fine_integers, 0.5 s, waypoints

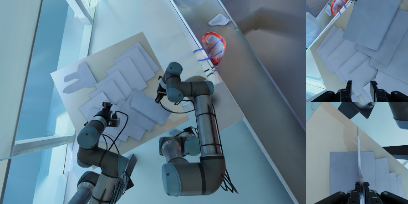R 350 -230 205, -24 43 -87, -42 77 49, 9. L 429 35 340, 37 -27 -89, -72 52 -46, 37. Camera 244 -137 1286, 11 -6 -99, -49 -87 0
34988,-23040,20544,7215,-28327,-7344,882,42905,3542,33977,-13001,25442,-6172,3670

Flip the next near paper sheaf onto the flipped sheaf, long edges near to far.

37135,-11604,27837,9344,-25332,-10123,12,38231,-3150,35952,-11093,26967,-5974,3657
